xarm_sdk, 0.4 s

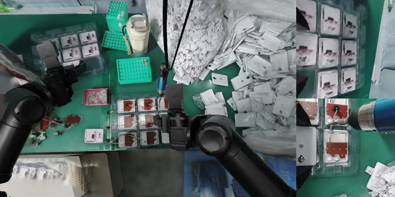R 527 -220 34, 30 3 -95, 7 -100 -1, 71. L 736 167 51, 66 16 -73, 24 -97 0, 82. Camera 413 -138 755, 25 0 -97, 0 -100 0
right.set_servo_cartesian([527.0, -220.0, 33.8, -179.5, -17.5, 3.6])
right.set_gripper_position(642)
left.set_servo_cartesian([736.0, 167.3, 51.2, -179.9, -42.9, 13.7])
left.set_gripper_position(737)

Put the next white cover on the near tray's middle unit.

right.set_servo_cartesian([527.1, -222.4, 17.8, -179.8, -17.6, 3.3])
right.set_gripper_position(597)
left.set_servo_cartesian([736.1, 167.3, 51.3, -180.0, -42.9, 13.7])
